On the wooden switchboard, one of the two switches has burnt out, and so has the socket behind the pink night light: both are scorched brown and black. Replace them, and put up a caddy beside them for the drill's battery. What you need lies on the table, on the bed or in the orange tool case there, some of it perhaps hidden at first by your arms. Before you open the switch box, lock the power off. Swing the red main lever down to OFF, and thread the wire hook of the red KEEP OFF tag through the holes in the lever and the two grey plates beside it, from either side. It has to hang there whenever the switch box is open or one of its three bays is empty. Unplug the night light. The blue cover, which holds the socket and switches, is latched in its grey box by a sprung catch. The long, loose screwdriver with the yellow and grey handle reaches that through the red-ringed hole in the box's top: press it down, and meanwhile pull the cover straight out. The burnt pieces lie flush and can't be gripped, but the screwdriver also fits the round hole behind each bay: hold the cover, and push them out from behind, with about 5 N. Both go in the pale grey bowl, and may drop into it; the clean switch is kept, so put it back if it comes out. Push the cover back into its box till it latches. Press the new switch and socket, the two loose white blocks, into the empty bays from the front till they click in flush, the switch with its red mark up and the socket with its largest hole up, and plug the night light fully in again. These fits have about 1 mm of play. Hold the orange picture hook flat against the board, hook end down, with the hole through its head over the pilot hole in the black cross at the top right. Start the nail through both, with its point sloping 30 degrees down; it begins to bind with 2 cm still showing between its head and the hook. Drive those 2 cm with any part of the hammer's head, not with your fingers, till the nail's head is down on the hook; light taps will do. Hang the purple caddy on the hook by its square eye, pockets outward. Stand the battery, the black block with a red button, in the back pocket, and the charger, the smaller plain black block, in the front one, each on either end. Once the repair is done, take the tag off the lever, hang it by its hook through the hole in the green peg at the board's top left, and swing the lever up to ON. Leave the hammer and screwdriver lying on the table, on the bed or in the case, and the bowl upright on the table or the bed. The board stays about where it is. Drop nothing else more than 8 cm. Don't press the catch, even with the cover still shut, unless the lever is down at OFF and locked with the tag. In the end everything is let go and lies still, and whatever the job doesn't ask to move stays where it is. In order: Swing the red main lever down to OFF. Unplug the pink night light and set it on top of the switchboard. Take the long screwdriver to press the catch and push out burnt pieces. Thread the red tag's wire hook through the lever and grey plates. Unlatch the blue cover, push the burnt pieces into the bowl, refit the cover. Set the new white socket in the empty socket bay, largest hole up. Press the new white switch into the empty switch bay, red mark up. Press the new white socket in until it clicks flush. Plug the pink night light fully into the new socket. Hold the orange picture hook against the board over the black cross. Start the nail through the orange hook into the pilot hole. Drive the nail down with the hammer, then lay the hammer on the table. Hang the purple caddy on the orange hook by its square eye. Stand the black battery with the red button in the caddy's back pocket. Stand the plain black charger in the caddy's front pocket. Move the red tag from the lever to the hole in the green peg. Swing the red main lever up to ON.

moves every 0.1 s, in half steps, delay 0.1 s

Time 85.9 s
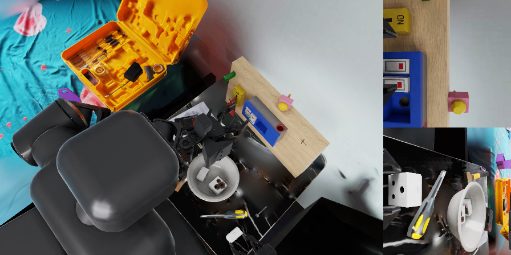C563 R534767289447550569579500561043e551678197 L540729382581500559559500419061e411720365

L522500517
L516500514
L513500511
L513500511
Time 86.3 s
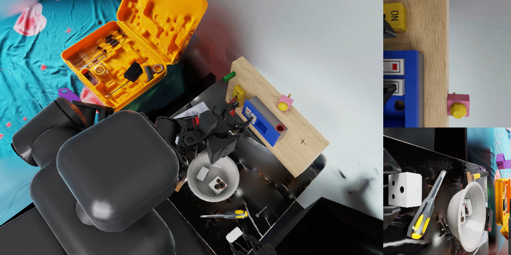C563 R534767289447550569579500561043e551678197 L544729385581500559559500419061e413721366

L509498506
L507498503e504504491
L502498499e499504491
L495500496
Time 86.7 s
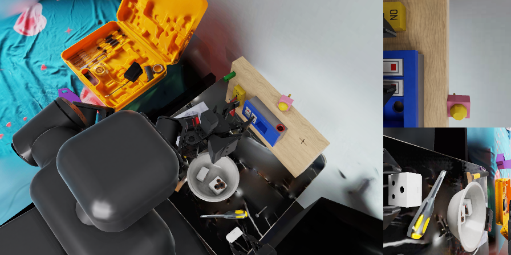C563 R534767289447550569579500561043e551678197 L545729385581500559559500419063e414721365

L491498494
L488500491
L488500491
L490502492
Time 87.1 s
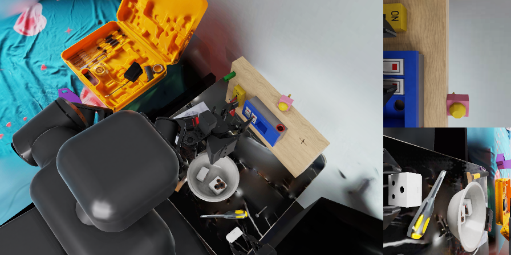C563 R534767289447550569579500561043e551678197 L543729384581500559559499419063e413721364

L494502494
L496502498
hold
hold
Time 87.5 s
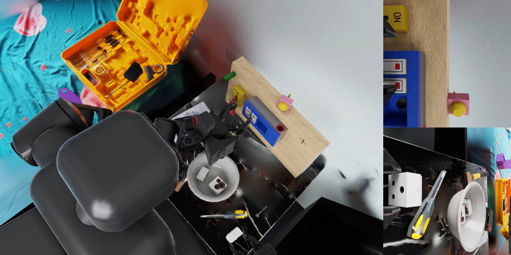C563 R534767289447550569579500561043e551678197 L542729383581500559559499419063e411721364

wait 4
L474502485492500498465
L450502468482498494465
L457502472485498495475
L471502483479498492492
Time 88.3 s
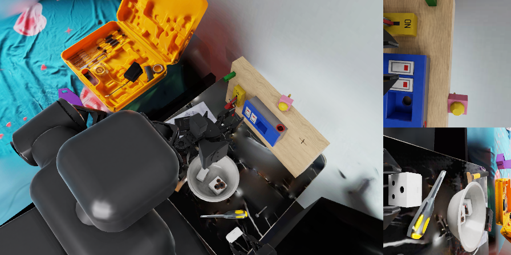C563 R534767289447550569579500561043e551678197 L536729380581502559559493420032e406721363

L471504492468498487500
L469506491464496487500
L469508491462496488500
R501472509500506500490 L473504491468496489500
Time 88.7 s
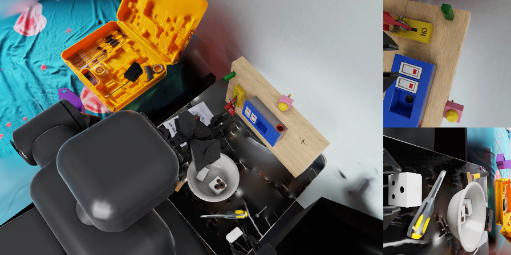C563 R534767289447550569579500561043e551677197 L530730377580509560559470425028e401721359

R502442518500510500490 L477504493474496492500e477504474
R502428522502510499490 L480504494475496494500e480504475
R504440542502522499490 L477504493470494493500
R505454558500534500490 L473504491465492493500
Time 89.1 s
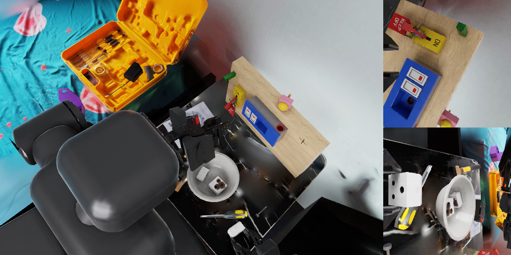C563 R535757293454551573585500553043e551671194 L525732376579517559560453435028e396722355

R495472538501520502490 L482502494477494497500
R495472538503520501490 L482502494477496497500
R507470554500534500490 L476506491467494497500
R496472540501520502490 L481504495477494497500
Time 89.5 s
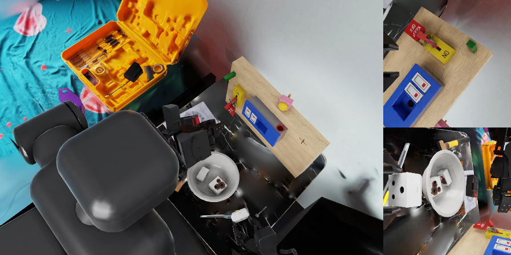C563 R537751302471551581594500534043e551668193 L521733374577528558561439449028e393721352

R495470541503520501490 L481502495478494499500
R506470555500534500490 L474508492468492501500
R494472544503520501490 L482502494478494499500
R492470545503518501490 L482504494479494501500
